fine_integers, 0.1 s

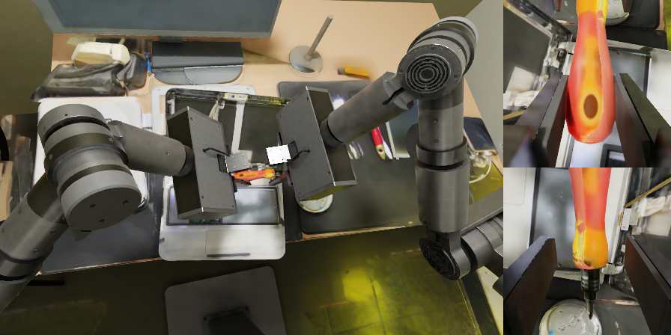R 443 -64 162, -1 31 -95, 100 1 -1, 33. L 443 -7 155, 0 -65 -76, -100 -1 0, 21. Camera 305 91 652, 29 -22 -93, -18 -97 17
44333,-6394,16166,-20394,-20598,-3129,3312,44293,-726,15538,18215,-18064,6679,2054

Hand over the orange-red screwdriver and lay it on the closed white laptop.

44604,-9189,16557,-21129,-19985,-3346,3350,44796,2449,15755,18363,-17933,6760,0
